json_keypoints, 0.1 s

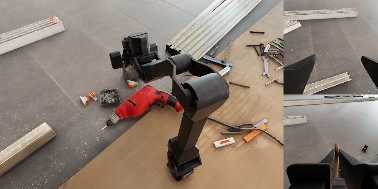R 467 -271 152, 92 -11 -38, -12 -99 -1, 6. L 356 230 295, 77 -1 -64, 0 -100 1, 86. Camera -81 -45 651, 53 -27 -81, -46 -89 0
{"right": {"points": [357.0, -258.0, 197.6, 468.8, -257.9, 152.1, 465.7, -283.8, 151.9]}, "left": {"points": [263.8, 231.1, 372.1, 355.8, 176.7, 296.0, 356.1, 282.7, 294.4]}}

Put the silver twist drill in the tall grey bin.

{"right": {"points": [363.0, -259.4, 181.3, 478.0, -263.1, 145.9, 475.7, -282.9, 145.9]}, "left": {"points": [263.8, 231.1, 372.2, 355.8, 176.7, 296.1, 356.1, 282.7, 294.5]}}
